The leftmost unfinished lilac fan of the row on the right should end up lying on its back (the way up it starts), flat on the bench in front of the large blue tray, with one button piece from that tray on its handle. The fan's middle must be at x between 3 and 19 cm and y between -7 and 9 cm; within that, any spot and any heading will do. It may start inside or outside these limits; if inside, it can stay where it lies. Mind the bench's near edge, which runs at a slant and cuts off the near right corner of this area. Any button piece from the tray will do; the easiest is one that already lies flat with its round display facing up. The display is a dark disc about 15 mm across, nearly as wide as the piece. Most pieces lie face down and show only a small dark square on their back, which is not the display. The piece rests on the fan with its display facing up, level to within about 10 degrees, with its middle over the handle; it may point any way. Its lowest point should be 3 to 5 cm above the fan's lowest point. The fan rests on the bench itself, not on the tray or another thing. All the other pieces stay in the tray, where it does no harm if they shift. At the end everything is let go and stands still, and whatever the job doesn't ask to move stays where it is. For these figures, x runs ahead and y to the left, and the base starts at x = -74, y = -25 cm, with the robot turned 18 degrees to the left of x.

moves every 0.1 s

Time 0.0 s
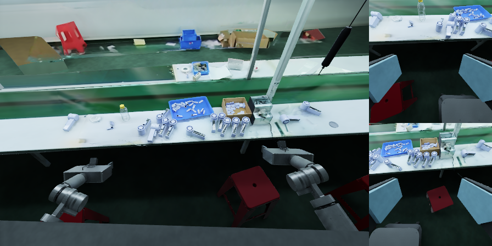C547 R603671366502567574600500497083e605633250 L403688355501570572600498501082e398636240 E500548

B505500503
R502497502 L502500500 B510500508
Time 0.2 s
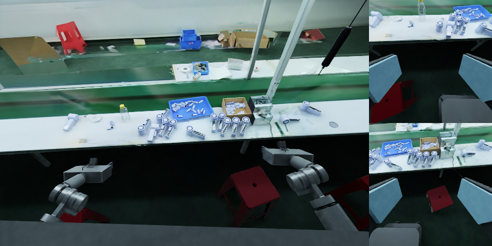C547 R603671366502567574600500497083e605633250 L403688355501570571600498501082e398636240 E500548

R502497502 L502500500 B515500512
R501498502 B518499513
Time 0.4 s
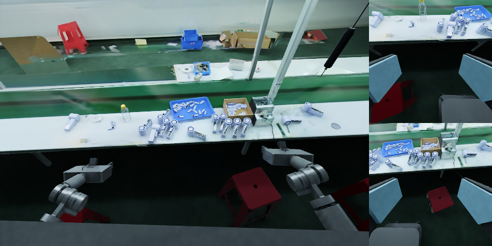C547 R603671366502567574600500497083e605633250 L403688355501570571600498501082e398636240 E500548

B518499514
B518499515
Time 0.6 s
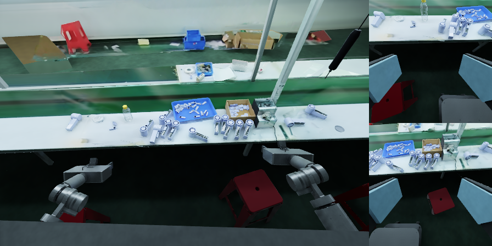C547 R603671367502567574600500497083e605633250 L403688355501570571600498501082e398636240 E500548

B518499515
B519499515
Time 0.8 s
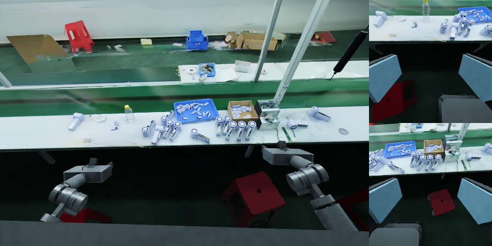C547 R603671367502567574600500497083e605633250 L403688355501570571600498501082e398636240 E500548

B519499515
B519499515
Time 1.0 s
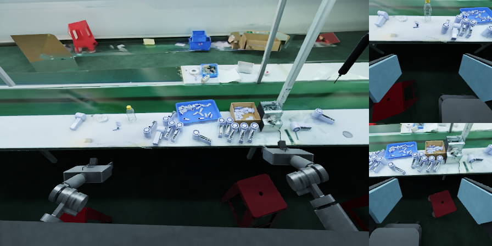C547 R603671367502567574600500497083e605633250 L403688355501570571600498501082e398636240 E500548

B519499515
B519499515
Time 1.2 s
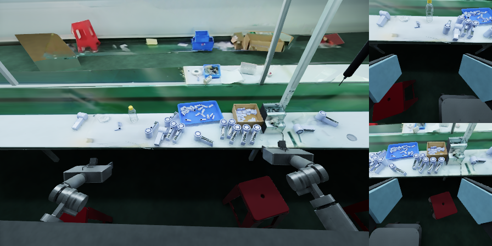C547 R603671367502567574600500497083e605633250 L403688355501570571600498501082e398636240 E500548

B519499515
B519499515
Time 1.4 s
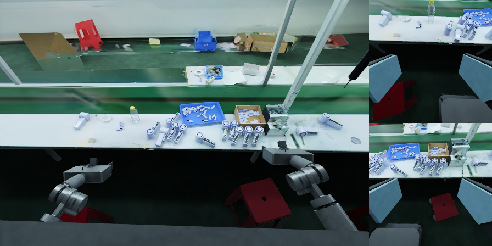C547 R603671367502567574600500497083e605633250 L403688355501570571600498501082e398636240 E500548

B518499515
B518500515
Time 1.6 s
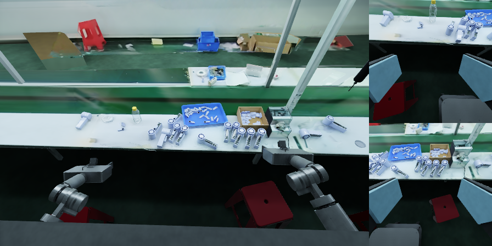C547 R603671367502567574600500497083e605633250 L403688355501570571600498501082e398636240 E500548

B518500515
B519500515
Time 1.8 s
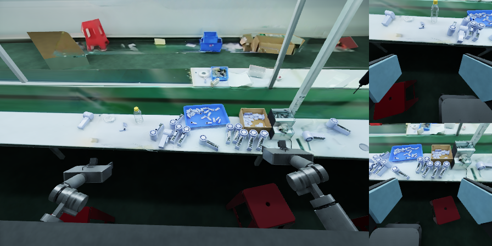C547 R603671367502567574600500497083e605633250 L403688355501570571600498501082e398636240 E500548

B519500514
B519500514
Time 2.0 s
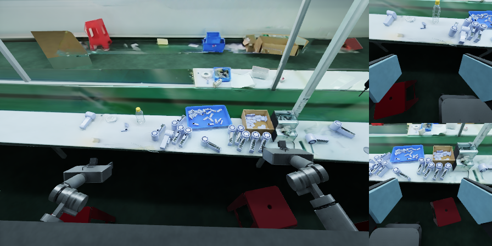C547 R603671367502567574600500497083e605633250 L403688355501570571600498501082e398636240 E500548

B519500514
B519500515
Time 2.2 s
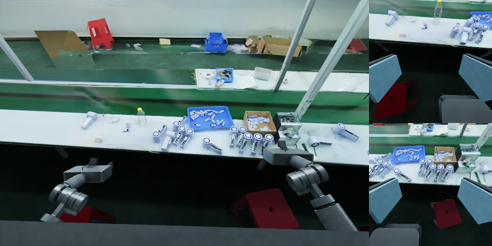C547 R603671367502567574600500497083e605633250 L403688355501570571600498501082e398636240 E500548

B519500515
B519500515
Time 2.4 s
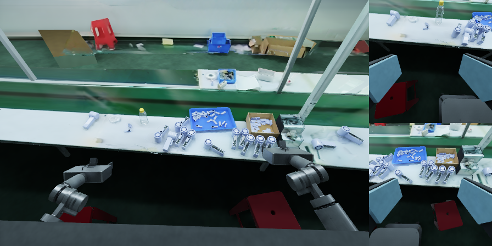C547 R603671367502567574600500497083e605633250 L403688355501570571600498501082e398636240 E500548

B519500515
B519500515
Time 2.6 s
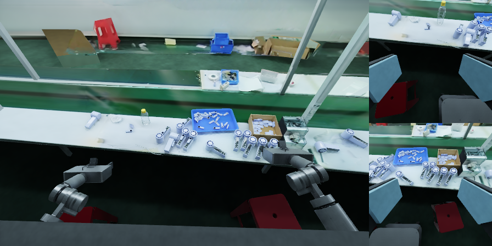C547 R603671367502567574600500497083e605633250 L403688355501570571600498501082e398636240 E500548

B519501515
B518501515
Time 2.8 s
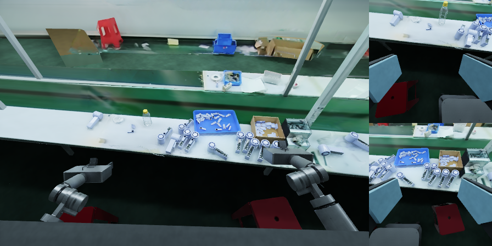C547 R603671367502567574600500497083e605633250 L403688355501570571600498501082e398636240 E500548

B518500515
B518500515
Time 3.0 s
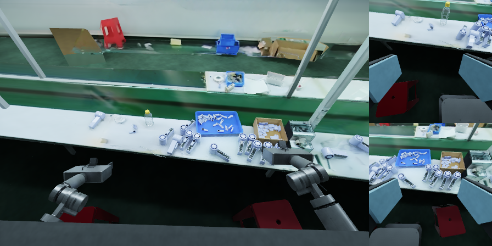C547 R603671367502567574600500497083e605633250 L403688355501570571600498501082e398636240 E500548

B519500515
B519500515
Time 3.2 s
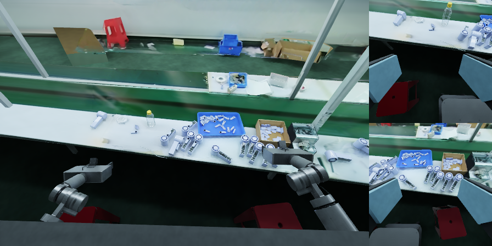C547 R603671367502567574600500497083e605633250 L403688355501570571600498501082e398636240 E500548

B519500515
B519500515
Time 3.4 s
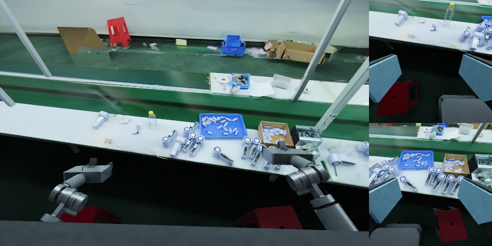C547 R603671367502567574600500497083e605633250 L403688355501570571600498501082e398636240 E500548

B519500515
B519500515
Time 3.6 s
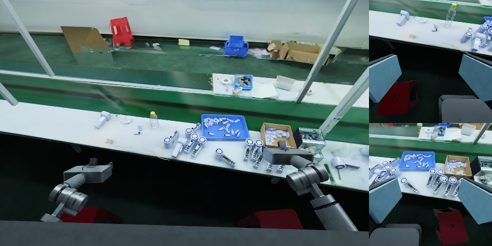C547 R603671367502567574600500497083e605633250 L403688355501570571600498501082e398636240 E500548

B519500515
B519500515
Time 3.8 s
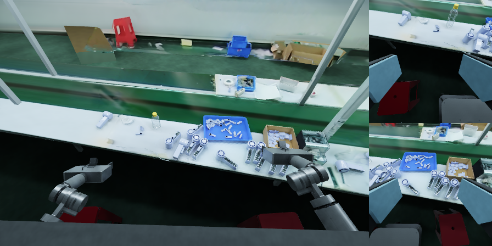C547 R603671367502567574600500497083e605633250 L403688355501570571600498501082e398636240 E500548

B519500515
B519500515
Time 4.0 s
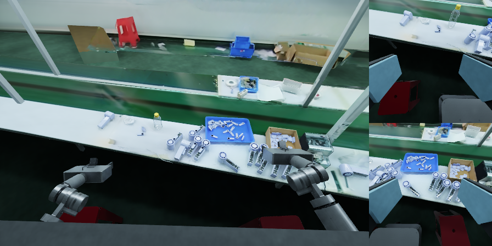C547 R603671367502567574600500497083e605633250 L403688355501570571600498501082e398636240 E500548

B519500515
B519500515
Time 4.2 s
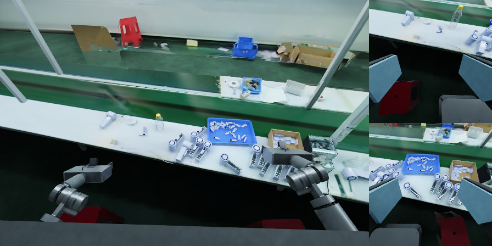C547 R603671367502567574600500497083e605633250 L403688355501570571600498501082e398636240 E500548

B519500514
B519500514
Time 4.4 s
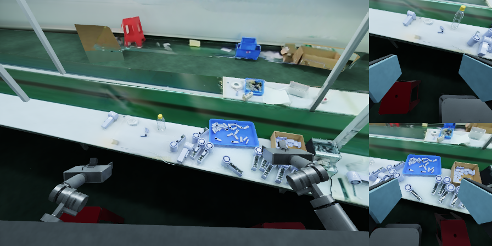C547 R603671367502567574600500497083e605633250 L403688355501570571600498501082e398636240 E500548

B519500515
B519500515
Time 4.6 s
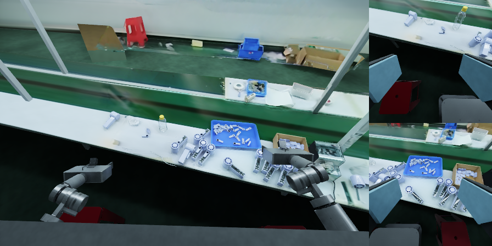C547 R603671367502567574600500497083e605633250 L403688355501570571600498501082e398636240 E500548

B519500515
B519500515
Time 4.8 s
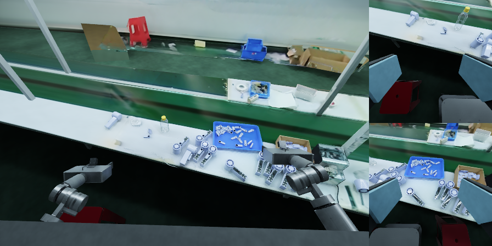C547 R603671367502567574600500497083e605633250 L403688355501570571600498501082e398636240 E500548

B519500515
B518500515
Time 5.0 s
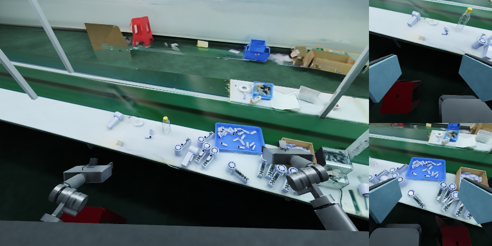C547 R603671367502567574600500497083e605633250 L403688355501570571600498501082e398636240 E500548

B518500515
B518500515
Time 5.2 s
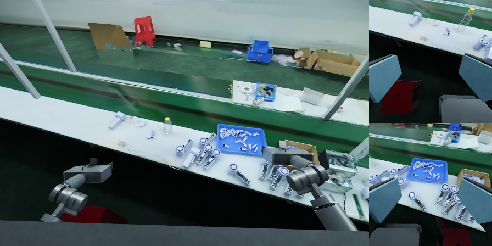C547 R603671367502567574600500497083e605633250 L403688355501570571600498501082e398636240 E500548

B519500515
B519500515
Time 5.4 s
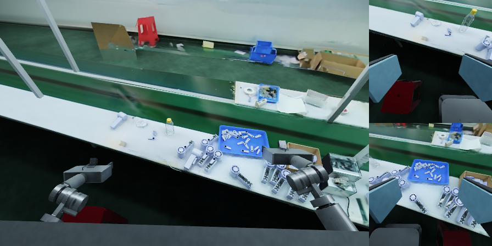C547 R603671367502567574600500497083e605633250 L403688355501570571600498501082e398636240 E500548

B519500515
B519500515
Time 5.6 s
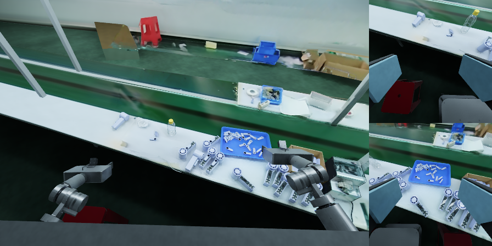C547 R603671367502567574600500497083e605633250 L403688355501570571600498501082e398636240 E500548

B519500515
B519500515
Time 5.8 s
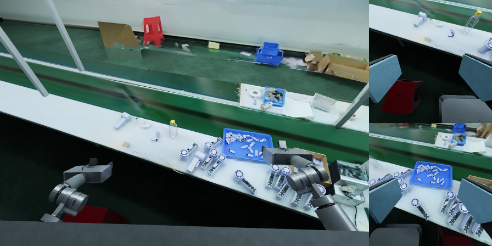C547 R603671367502567574600500497083e605633250 L403688355501570571600498501082e398636240 E500548

B519500515
B519500514
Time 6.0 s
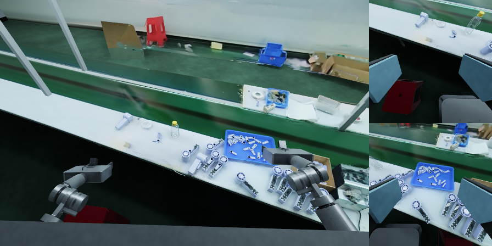C547 R603671367502567574600500497083e605633250 L403688355501570571600498501082e398636240 E500548

B519500514
B519500515
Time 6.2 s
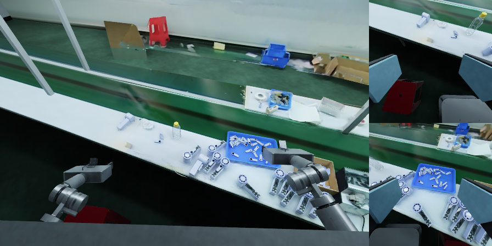C547 R603671367502567574600500497083e605633250 L403688355501570571600498501082e398636240 E500548

B519500515
B519499515
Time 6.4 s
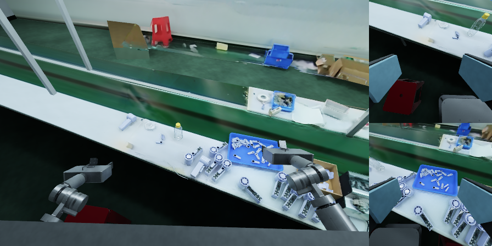C547 R603671367502567574600500497083e605633250 L403688355501570571600498501082e398636240 E500548

B519499515
B519499515
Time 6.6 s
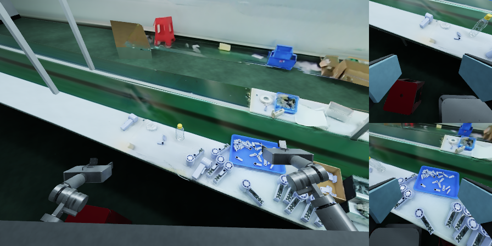C547 R603671367502567574600500497083e605633250 L403688355501570571600498501082e398636240 E500548

B519500515
B519500515
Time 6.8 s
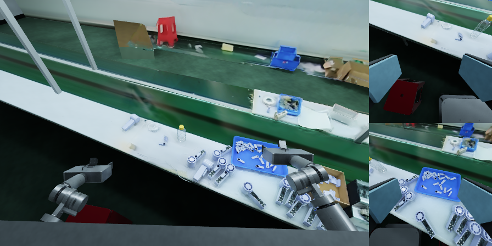C547 R603671367502567574600500497083e605633250 L403688355501570571600498501082e398636240 E500548

B519500515
B519500515
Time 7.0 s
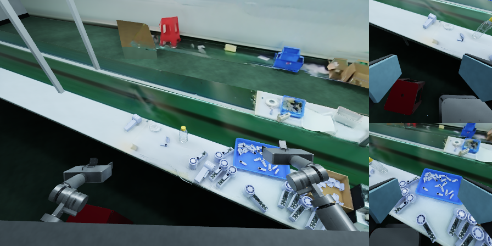C547 R603671367502567574600500497083e605633250 L403688355501570571600498501082e398636240 E500548

B519500515
B519500515
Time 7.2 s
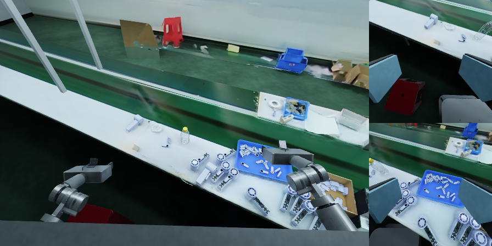C547 R603671367502567574600500497083e605633250 L403688355501570571600498501082e398636240 E500548

B519500515
B519500515
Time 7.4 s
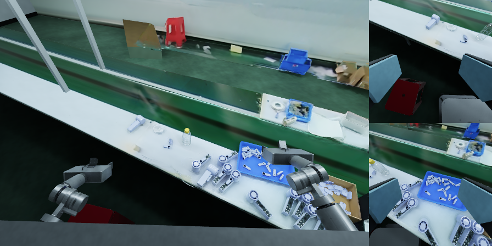C547 R603671367502567574600500497083e605633250 L403688355501570571600498501082e398636240 E500548

B519499514
B519499515
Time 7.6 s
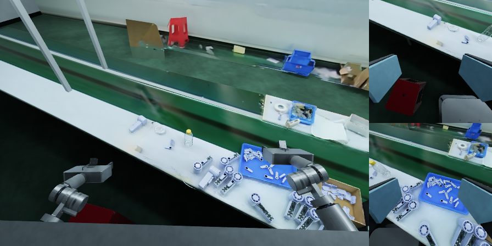C547 R603671367502567574600500497083e605633250 L403688355501570571600498501082e398636240 E500548

B519499515
B519500515
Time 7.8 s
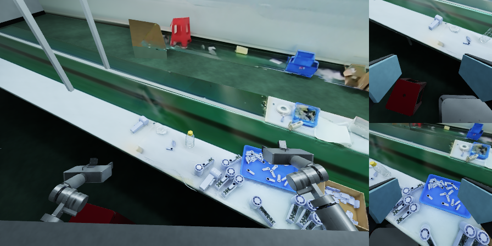C547 R603671367502567574600500497083e605633250 L403688355501570571600498501082e398636240 E500548

B519500515
B519500515
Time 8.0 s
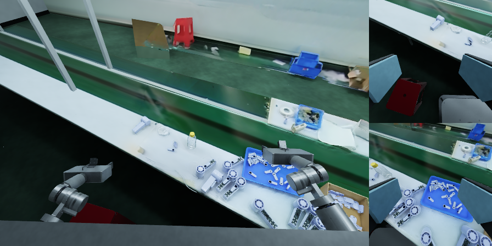C547 R603671367502567574600500497083e605633250 L403688355501570571600498501082e398636240 E500548

B519500515
B519500515
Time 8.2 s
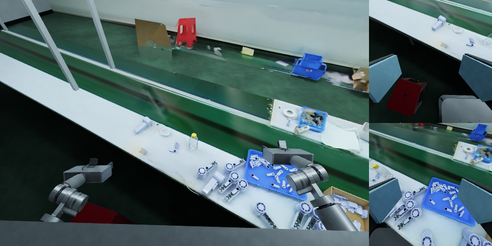C547 R603671367502567574600500497083e605633250 L403688355501570571600498501082e398636240 E500548

B519500515
B519499515
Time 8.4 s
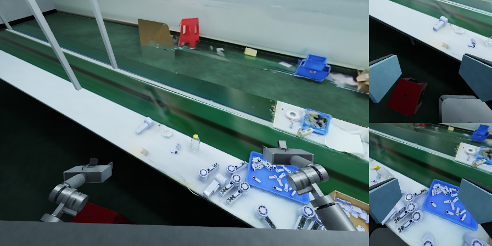C547 R603671367502567574600500497083e605633250 L403688355501570571600498501082e398636240 E500548

B519499515
B519499515
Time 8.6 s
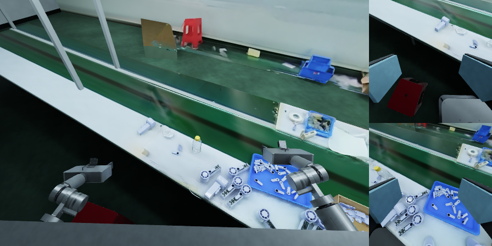C547 R603671367502567574600500497083e605633250 L403688355501570571600498501082e398636240 E500548

B519500514
B519500515
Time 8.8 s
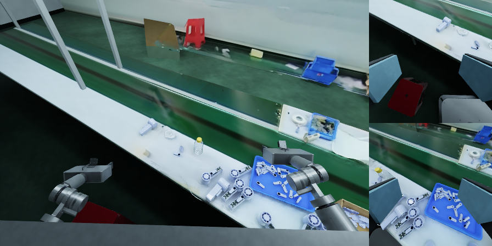C547 R603671367502567574600500497083e605633250 L403688355501570571600498501082e398636240 E500548

B519500515
B519499515
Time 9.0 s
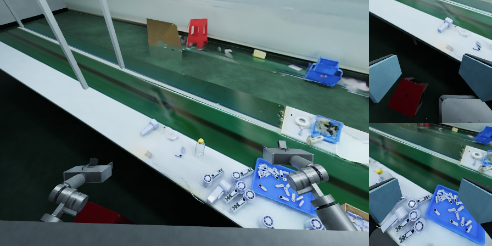C547 R603671367502567574600500497083e605633250 L403688355501570571600498501082e398636240 E500548

B519499515
B519499515
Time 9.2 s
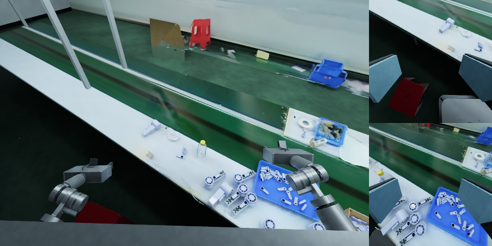C547 R603671367502567574600500497083e605633250 L403688355501570571600498501082e398636240 E500548

B519500515
B519500515
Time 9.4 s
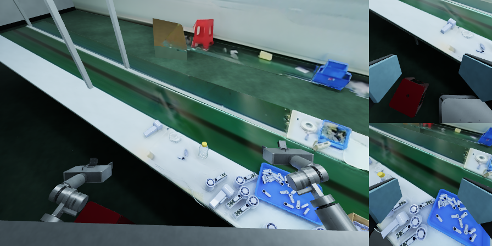C547 R603671367502567574600500497083e605633250 L403688355501570571600498501082e398636240 E500548

B519500515
B519499515
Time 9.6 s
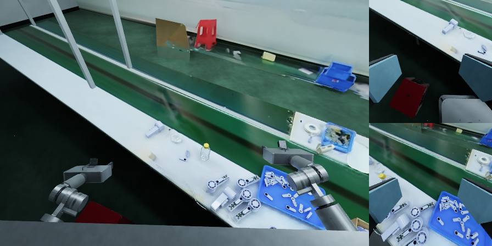C547 R603671367502567574600500497083e605633250 L403688355501570571600498501082e398636240 E500548

B519499515
B519499514
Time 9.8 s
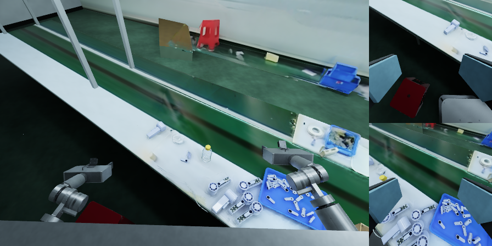C547 R603671367502567574600500497083e605633250 L403688355501570571600498501082e398636240 E500548

B519500514
B514500510
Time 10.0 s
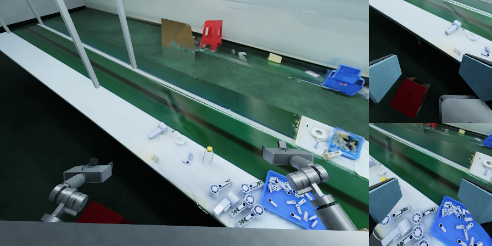C547 R603671367502567574600500497083e605633250 L403688355501570571600498501082e398636240 E500548

B509500506
hold
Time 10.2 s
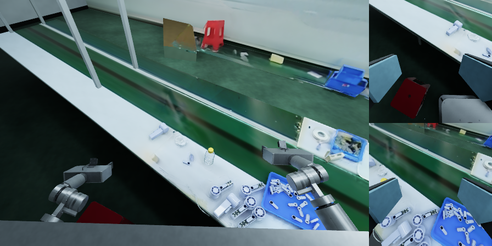C547 R603671367502567574600500497083e605633250 L403688355501570571600498501082e398636240 E500548

hold
hold
